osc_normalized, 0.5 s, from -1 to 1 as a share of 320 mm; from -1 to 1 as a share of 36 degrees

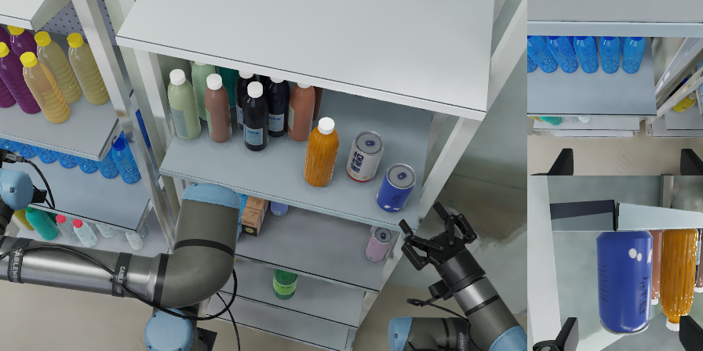R 319 -208 507, 73 68 5, -68 74 0, 84. L 190 670 410, 49 -1 -87, 1 -100 1, 88. Camera -245 -25 1505, 49 13 -86, 26 -96 0

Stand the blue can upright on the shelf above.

done
